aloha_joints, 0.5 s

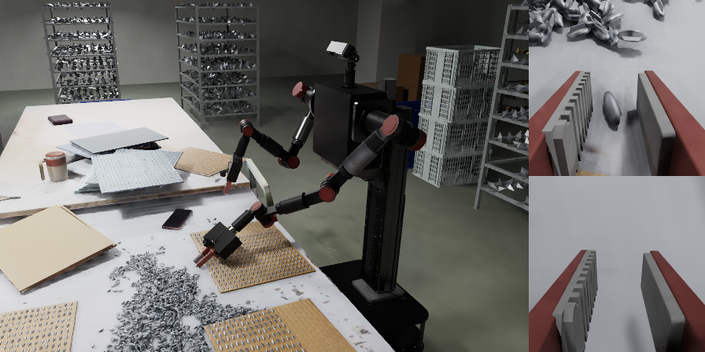R joints 122 -101 -86 -98 -19 109 9, 432 -294 104, 33 -11 -94, -30 -95 0, 21. L joints -119 -117 119 -26 75 45 -95, 660 145 16, 82 15 -55, 19 -98 1, 21. Camera 938 1617 888, -32 -88 -34, -94 34 0
[-2.075, -2.040, 2.082, -0.449, 1.309, 0.792, -1.666, 0.30, 2.133, -1.757, -1.501, -1.702, -0.324, 1.899, 0.155, 0.30]

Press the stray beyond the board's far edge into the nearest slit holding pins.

[-2.078, -2.040, 2.085, -0.433, 1.315, 0.791, -1.678, 0.30, 2.133, -1.757, -1.501, -1.702, -0.324, 1.899, 0.155, 0.30]
